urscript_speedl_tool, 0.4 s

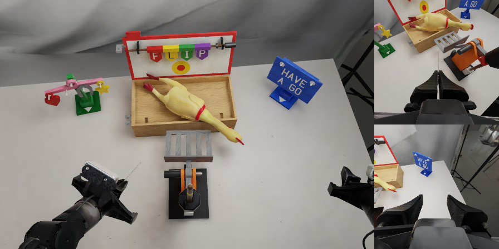R 375 617 171, 14 62 77, 99 0 -17, 52. L -157 692 166, 35 73 59, 86 1 -51, 2. Camera 899, 0 90 43, 100 0 0

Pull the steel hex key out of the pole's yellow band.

speedl(in_tool([0.000, 0.000, 0.000, 0.00, 0.00, 0.00]), a=5) # right
rq_move(119) # right
speedl(in_tool([-0.046, -0.088, 0.110, 0.34, 0.04, -0.22]), a=5) # left
rq_move(255) # left
